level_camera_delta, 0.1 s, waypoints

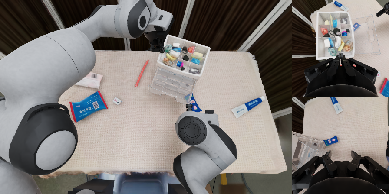R 210 683 152, 28 92 29, 5 28 -96, 71. L 86 597 464, 39 92 -4, -42 14 -90, 1. Camera 842, 2 93 36, 100 -2 0

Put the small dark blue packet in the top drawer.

R516506502497522513501 L499508499498500501499
